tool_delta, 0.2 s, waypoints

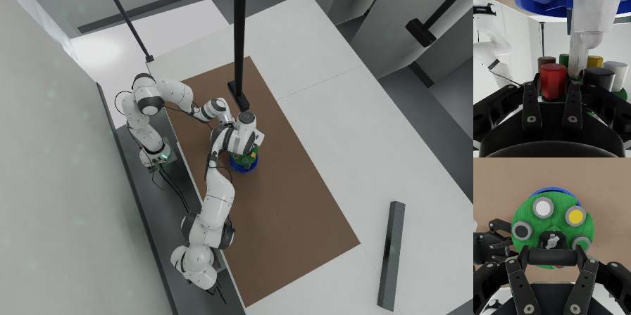R 47 1146 431, 2 100 0, 33 -1 -94, 68. L -9 1243 454, 29 2 -96, 96 0 29, 39. Camera 1453, 0 95 31, 100 0 0

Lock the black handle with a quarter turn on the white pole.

R498501500501498500513 L502500500500500500511
